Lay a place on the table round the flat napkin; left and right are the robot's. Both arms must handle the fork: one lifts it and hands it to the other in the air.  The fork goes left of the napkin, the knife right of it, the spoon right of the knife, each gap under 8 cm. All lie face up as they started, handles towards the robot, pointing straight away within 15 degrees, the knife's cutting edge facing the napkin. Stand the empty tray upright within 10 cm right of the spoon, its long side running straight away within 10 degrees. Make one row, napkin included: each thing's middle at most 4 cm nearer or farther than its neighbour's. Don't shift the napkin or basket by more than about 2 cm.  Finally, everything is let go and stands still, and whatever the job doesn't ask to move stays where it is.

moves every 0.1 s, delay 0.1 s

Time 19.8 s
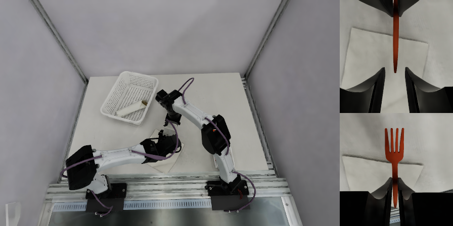C560 R504723357510599514594495467007 L497721335522567571595502469029

L506504509499503499500
L507504509499503499500
L506503508499503499500
L505502506499503499500
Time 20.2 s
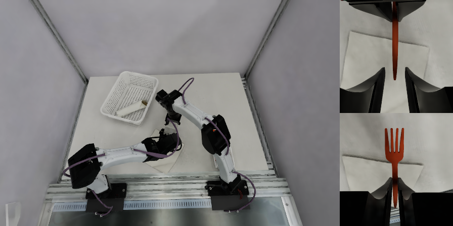C560 R504723357510599514594495467007 L498723338522567571595502468029

L504499504499503499500
L503498503499503499500
L503499502498503499500
L502499502498502499500
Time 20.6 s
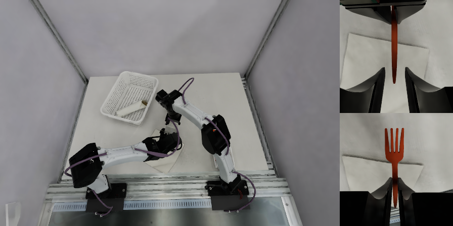C560 R504723357510599514594495467007 L498723338523566571595502468029

L502498502
L502499501499502499472
L501500500500501500472
L500500500500501500483
